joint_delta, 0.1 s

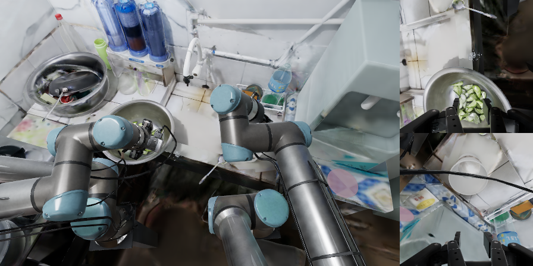R joints 91 -128 135 -117 -128 57, 296 -311 294, 30 -60 -74, 89 46 -2, 41. L joints 4 -140 135 -90 -66 -151, 255 125 240, 41 -4 -91, -83 40 -39, 42. Camera -131 -43 930, 51 -4 -86, -6 -100 1

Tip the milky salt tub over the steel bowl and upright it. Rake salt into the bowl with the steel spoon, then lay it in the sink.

R589575502623418843497 L326622573370518149496
